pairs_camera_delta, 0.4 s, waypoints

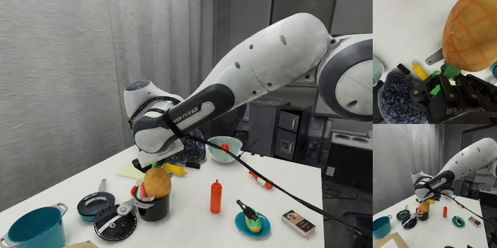R -113 175 735, 5 81 59, -86 33 -39, 24. Camera 487, -1 -95 -32

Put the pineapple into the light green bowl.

position x=+6 y=-34 z=-10 rotation rx=+0.1 ry=+0.0 rz=+0.0 grip=-23
